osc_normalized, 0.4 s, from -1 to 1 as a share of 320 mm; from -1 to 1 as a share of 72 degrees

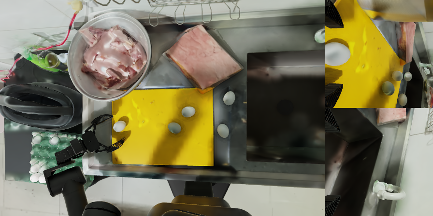R 267 -447 345, 75 30 -59, 38 -93 1, 105. L 214 329 221, 44 -76 -47, -86 -50 0, 98. Camera 299 7 1081, -1 16 -99, 1 -99 -16

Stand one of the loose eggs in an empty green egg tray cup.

[0.000, 0.000, 0.000, 0.000, 0.000, 0.000, -1.00, 0.000, 0.000, 0.000, 0.000, 0.000, 0.000, -0.47]
